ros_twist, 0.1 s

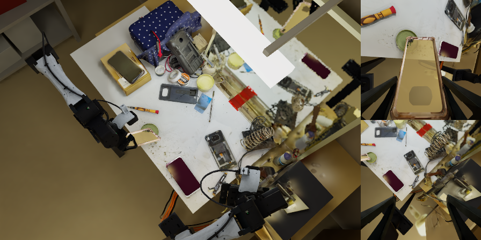R 250 -289 258, 33 36 -87, 71 -70 -2, 97. L 62 108 123, 33 -36 -87, 11 -90 42, 87. Camera 22 -255 1338, 19 24 -95, 79 -62 0

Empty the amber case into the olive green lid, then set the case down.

right_twist: {linear: {x: 0.000, y: 0.000, z: 0.000}, angular: {x: 0.00, y: 0.00, z: 0.00}}
right_gripper: {position: 0.098}
left_twist: {linear: {x: 0.033, y: 0.000, z: 0.022}, angular: {x: -0.31, y: 0.30, z: 0.36}}
left_gripper: {position: 0.080}
